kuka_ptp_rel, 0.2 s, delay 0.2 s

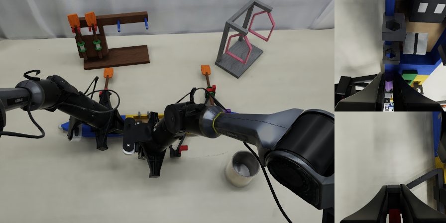R joints 47 118 -71 31 32 -71, 268 54 44, 3 42 -91, 100 3 5, 15. L joints -8 117 -61 -54 45 -61, 337 111 48, 2 -58 -81, 100 3 0, 12. Camera -12 7 713, 52 -2 -85, -2 -100 2

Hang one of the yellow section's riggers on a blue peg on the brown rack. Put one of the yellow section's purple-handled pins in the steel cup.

R: PTP_REL {A1 -0.18, A2 -0.09, A3 0.17, A4 -0.10, A5 0.19, A6 0.25}
R: GRIP(4.6)
L: PTP_REL {A1 0.72, A2 -0.02, A3 0.11, A4 0.20, A5 0.26, A6 0.54}
L: GRIP(0.0)
